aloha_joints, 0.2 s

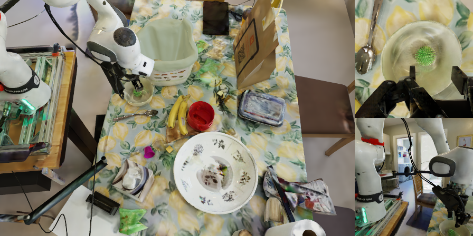R joints 6 14 -3 -147 26 158 -47, 428 31 115, -5 14 -99, -44 89 15, 55. Camera 558 -634 1072, 4 45 -89, 100 -7 1
[0.108, 0.246, -0.052, -2.569, 0.451, 2.760, -0.819, 0.62]

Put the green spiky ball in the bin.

[0.094, 0.252, -0.039, -2.562, 0.471, 2.768, -0.844, 0.63]
